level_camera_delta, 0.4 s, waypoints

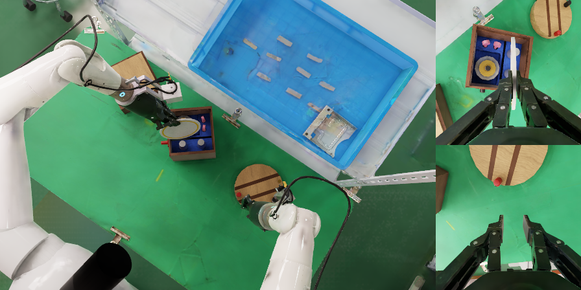R 91 1350 12, -19 98 8, 55 17 -82, 29. L -128 1259 276, 45 88 -13, 21 -24 -95, 5. Camera 1539, 0 99 16, 100 0 0

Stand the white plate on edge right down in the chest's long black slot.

R500500500500500500501 L534514485522516517495
